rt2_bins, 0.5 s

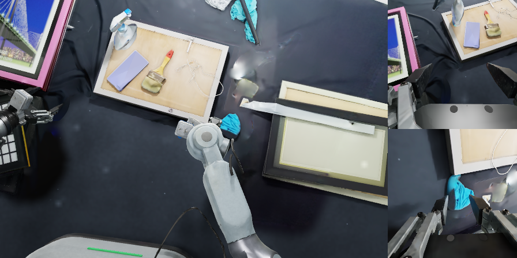R 454 -248 103, 28 -12 -95, 93 -22 30, 38. L 469 267 226, 63 -33 -70, -47 -88 0, 89. Camera 290 -197 1246, 13 2 -99, 13 -99 0

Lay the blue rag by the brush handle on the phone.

0 117 118 128 134 132 112 155 128 128 128 128 128 128 30
